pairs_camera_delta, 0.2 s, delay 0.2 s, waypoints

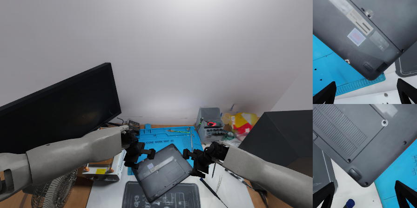R 191 327 806, -36 60 72, 23 -68 69, 81. L -91 288 788, 18 72 67, -24 69 -68, 81. Base. Camera 875, 2 -70 -71

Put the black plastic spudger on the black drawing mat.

R: position x=+4 y=+2 z=-2 rotation rx=+0.3 ry=-1.3 rz=-3.3 grip=-3 | L: position x=+6 y=+1 z=-7 rotation rx=-0.4 ry=+0.3 rz=-0.4 grip=+1 | base forward=+0 left=+0 turn_left=+0.0
